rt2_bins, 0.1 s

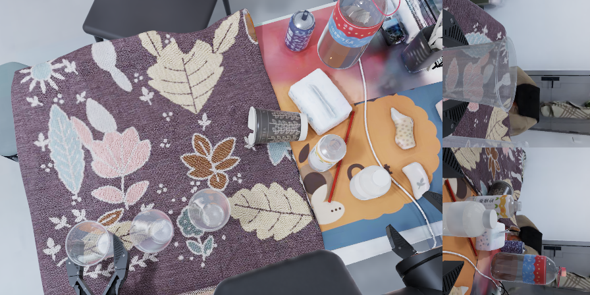R 144 -366 110, 91 37 -18, 37 -93 0, 108. L 266 287 98, 97 -17 -16, -17 -99 2, 71. Camera 159 40 1030, 23 -7 -97, -30 -95 0

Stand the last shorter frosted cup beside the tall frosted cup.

0 128 128 128 128 128 128 1 128 128 125 128 128 128 96
